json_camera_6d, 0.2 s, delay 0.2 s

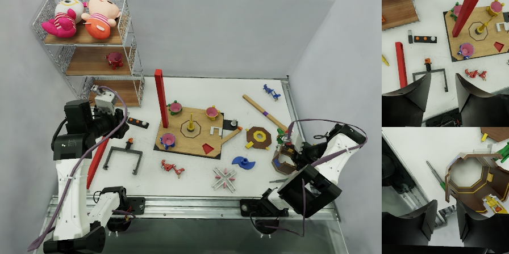R 439 149 851, -35 32 88, 45 -77 46, 34. L -256 -9 764, 30 -36 88, 95 23 -23, 46. Camera 953, 3 -51 -86
{"right": {"position": [0.439, 0.149, 0.851], "rotation": [-0.822, -0.555, -0.125, 0.448, -0.767, 0.460], "gripper": 0.034}, "left": {"position": [-0.256, -0.009, 0.764], "rotation": [0.121, -0.905, -0.408, 0.946, 0.230, -0.230], "gripper": 0.046}}

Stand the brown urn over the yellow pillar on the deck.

{"right": {"position": [0.435, 0.154, 0.871], "rotation": [-0.828, -0.549, -0.115, 0.450, -0.772, 0.449], "gripper": 0.034}, "left": {"position": [-0.256, -0.009, 0.764], "rotation": [0.121, -0.905, -0.407, 0.945, 0.230, -0.230], "gripper": 0.045}}
